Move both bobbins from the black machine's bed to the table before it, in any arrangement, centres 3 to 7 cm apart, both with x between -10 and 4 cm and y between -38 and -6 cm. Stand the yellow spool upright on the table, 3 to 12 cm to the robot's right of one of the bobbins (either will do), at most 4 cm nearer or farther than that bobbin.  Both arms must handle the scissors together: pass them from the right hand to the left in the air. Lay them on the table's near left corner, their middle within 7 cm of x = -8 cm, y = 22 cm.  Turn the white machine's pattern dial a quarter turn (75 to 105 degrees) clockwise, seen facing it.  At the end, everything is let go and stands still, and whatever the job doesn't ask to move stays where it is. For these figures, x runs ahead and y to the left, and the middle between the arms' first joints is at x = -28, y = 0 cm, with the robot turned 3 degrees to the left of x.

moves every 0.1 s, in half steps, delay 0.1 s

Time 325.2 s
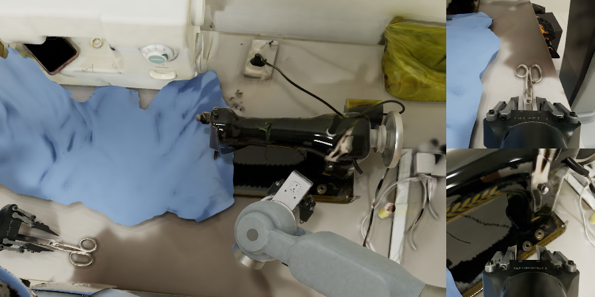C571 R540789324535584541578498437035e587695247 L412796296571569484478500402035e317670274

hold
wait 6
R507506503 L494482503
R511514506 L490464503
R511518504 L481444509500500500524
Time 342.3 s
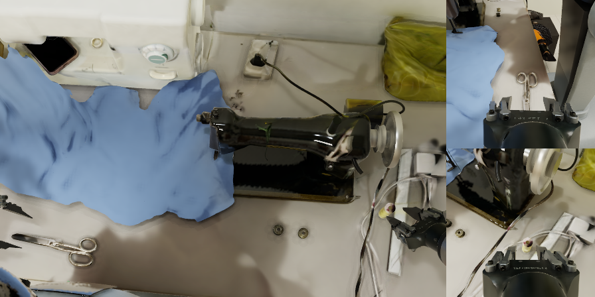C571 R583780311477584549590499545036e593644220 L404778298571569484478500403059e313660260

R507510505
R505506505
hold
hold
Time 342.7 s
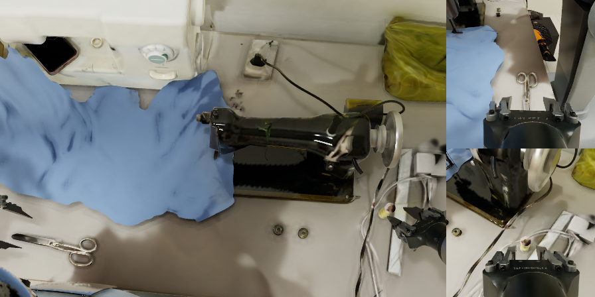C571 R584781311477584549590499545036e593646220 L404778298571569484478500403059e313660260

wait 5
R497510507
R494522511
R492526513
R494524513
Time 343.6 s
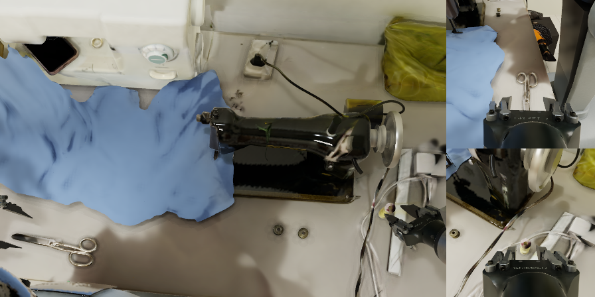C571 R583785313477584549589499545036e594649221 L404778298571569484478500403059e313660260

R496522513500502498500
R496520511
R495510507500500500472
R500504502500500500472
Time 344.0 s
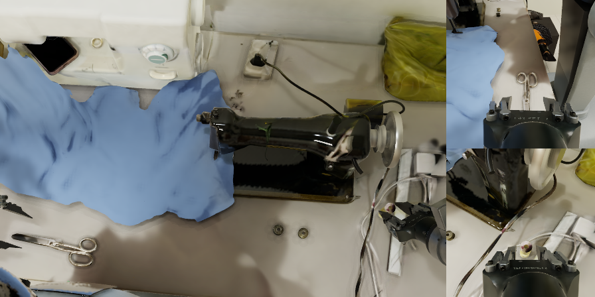C571 R581788315478584549590498544028e594653223 L404778298571569484478500403059e313660260

R502500500500502500481
R500500500500500500490
R500500498500500500490
R500500498500500500490
R499480496
R497458490
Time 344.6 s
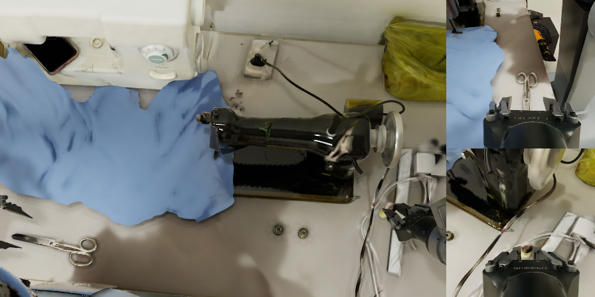C571 R582787315478584549590498544019e594650222 L404778298571569484478500403059e313660260

R491428479
R485406468
R489438479
R491480493
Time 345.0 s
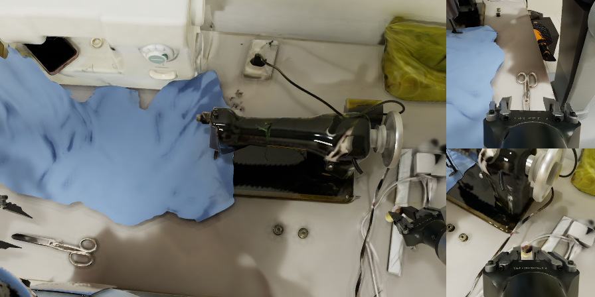C571 R581773310479585549590497544019e592640218 L404778298571569484478500403059e313660260

R492498499
hold
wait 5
R488474488500514500490
R476450473500526500490
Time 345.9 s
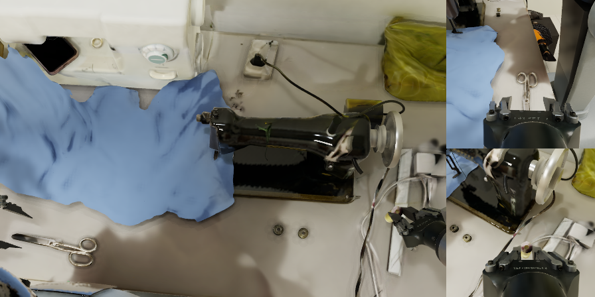C571 R580772310479584550591498542019e591637217 L404778298571569484478500403059e313660260

R450456465500524500490
R434472465498520500490
R429480468498518502490
R432506480500518502490
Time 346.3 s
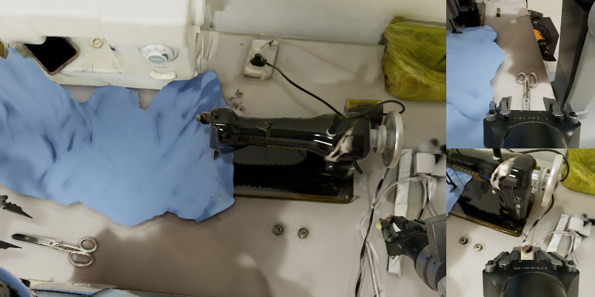C571 R571764304490584553597497523019e587628213 L404778298571569484478500403059e313660260

R436536489500520502490
R441540495499518504490
R445544496499520504490
R451550499500526502490
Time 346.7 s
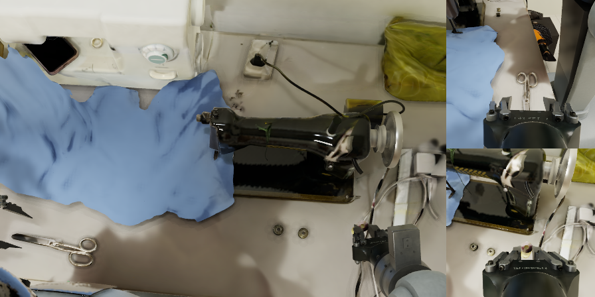C571 R562771303499584554600497507019e589633215 L404778298571569484478500403059e313660260

R461536496498516502490
R469534496498514502490
R484538500500522500490
R477534497498516502490
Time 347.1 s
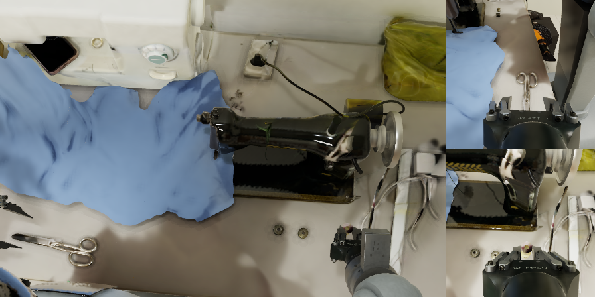C571 R556778303507584554600497492019e593643219 L404778298571569484478500403059e313660260

R484528498498510502490
R492526501500508500490
R496526499500506500490
R498522498500504500490
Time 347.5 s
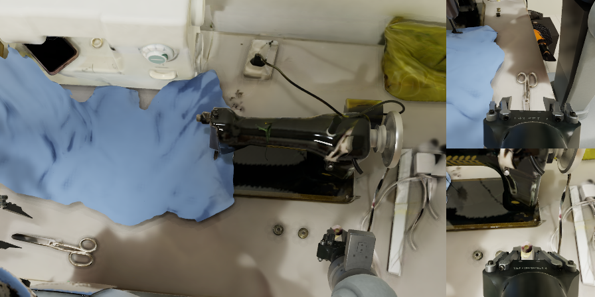C571 R554783303509584553599498486019e594651222 L404778298571569484478500403059e313660260

R500518498
R502516498
R504516499
R502516500
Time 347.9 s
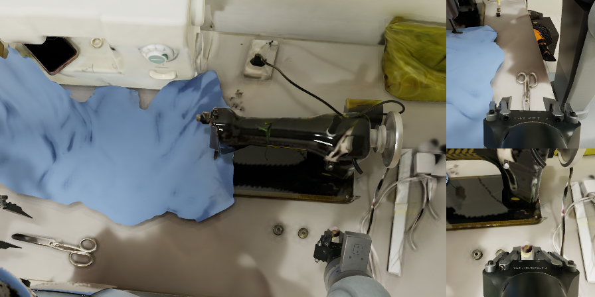C571 R554786303510584553599498485019e595654223 L404778298571569484478500403059e313660260

R502514500
R502512498
R502508498498500500521
R502504498498500500521
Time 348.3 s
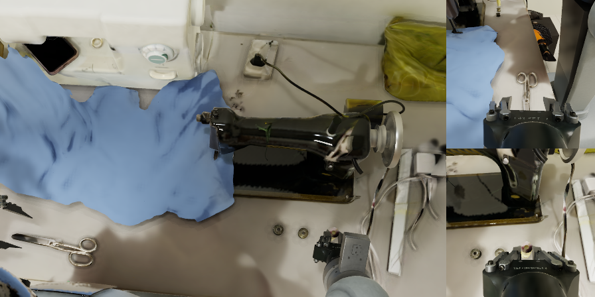C571 R553788303510584553599498485022e595656224 L404778298571569484478500403059e313660260

R504502499500500498517
R504502501500500498505
hold
hold
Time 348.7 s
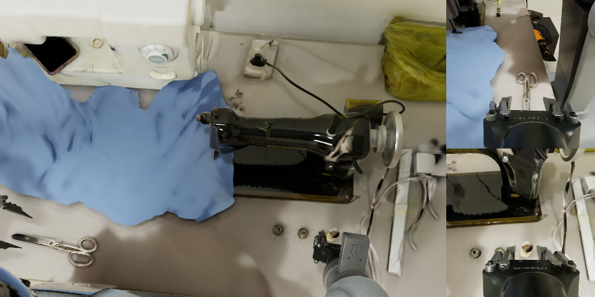C571 R554788303510584553599498485038e594654223 L404778298571569484478500403059e313660260

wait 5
R498474488
R496450474
R490422461
R487406453
R489440469
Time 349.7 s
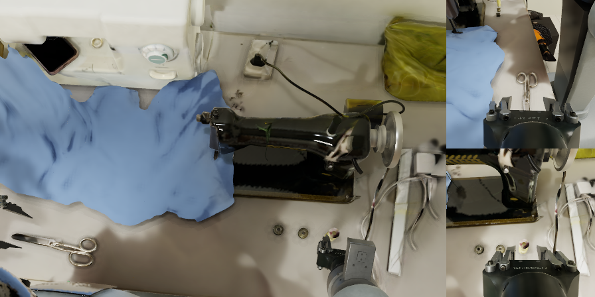C571 R553774296511584553599497485038e593644220 L404778298571569484478500403059e313660260

R492480489
R495498497
R495500497
R495500497
R495498497
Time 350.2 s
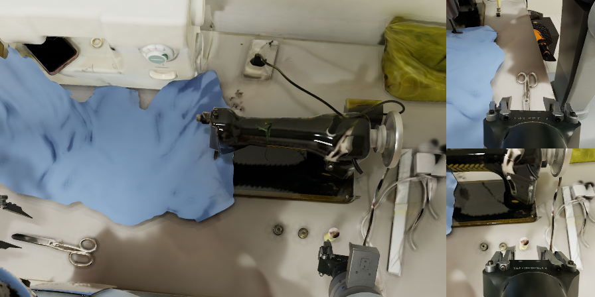C571 R553772295510584552599497485038e591638218 L404778298571569484478500403059e313660260

R498498498
hold
hold
hold
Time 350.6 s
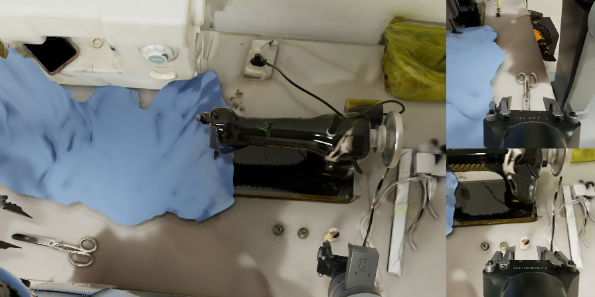C571 R552772294510585552599497485038e591637217 L404778298571569484478500403059e313660260

hold
hold
hold
hold
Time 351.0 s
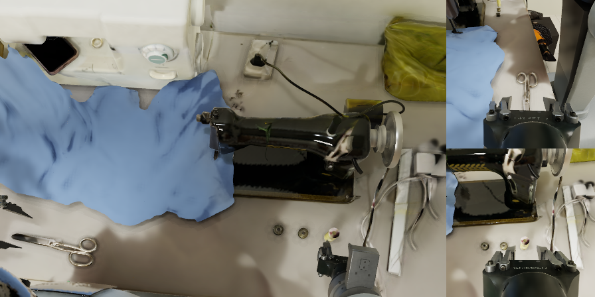C571 R552772294510585552599497485038e591637217 L404778298571569484478500403059e313660260

hold
hold
hold
hold
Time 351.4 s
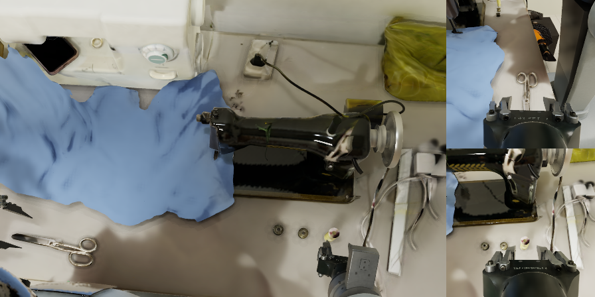C571 R552772294510585552599497485038e591637217 L404778298571569484478500403059e313660260

hold
hold
hold
hold
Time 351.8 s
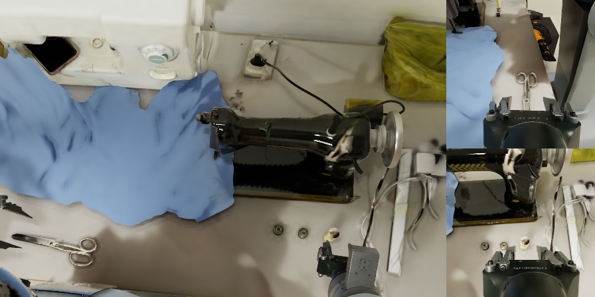C571 R552772294510585552599497485038e591637217 L404778298571569484478500403059e313660260

done
